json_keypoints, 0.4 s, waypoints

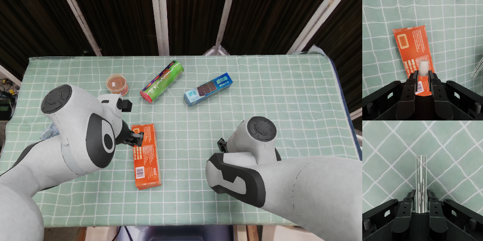R 408 -189 29, 0 1 -100, -64 -76 -1, 19. L 420 142 150, 1 -28 -96, -8 -96 28, 18. Camera 233 2 844, 36 -1 -93, 2 -100 2
{"right": {"points": [407.5, -190.5, 149.3, 420.1, -174.0, 29.5, 395.1, -203.6, 29.1]}, "left": {"points": [419.0, 176.2, 265.5, 418.6, 124.3, 155.6, 421.6, 160.6, 145.0]}}

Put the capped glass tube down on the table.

{"right": {"points": [435.8, -177.8, 263.5, 436.7, -175.7, 143.1, 419.7, -186.2, 144.5]}, "left": {"points": [432.0, 138.5, 268.9, 430.8, 85.4, 160.8, 433.0, 103.9, 153.6]}}
